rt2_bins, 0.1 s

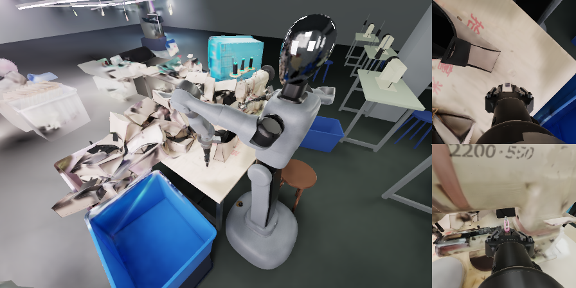R 467 -666 153, 85 -18 -50, -21 -98 -1, 19. L 362 155 21, 0 0 -100, -65 76 0, 32. Camera -168 753 928, 45 -59 -67, -79 -61 1

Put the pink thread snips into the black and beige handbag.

0 128 128 128 128 128 128 255 128 128 127 128 128 128 175
